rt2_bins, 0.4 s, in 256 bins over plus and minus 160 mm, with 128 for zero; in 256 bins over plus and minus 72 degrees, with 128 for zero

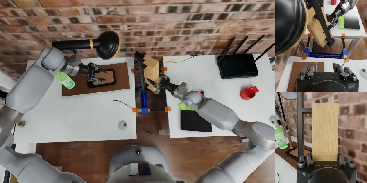R 585 -94 173, 63 73 -25, 73 -67 -13, 60. L 547 168 282, 6 -64 -76, -100 -6 -3, 45. Camera 168 5 1148, 31 -1 -95, -4 -100 0

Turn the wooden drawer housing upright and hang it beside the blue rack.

0 67 236 107 177 165 132 207 128 128 128 128 128 128 140
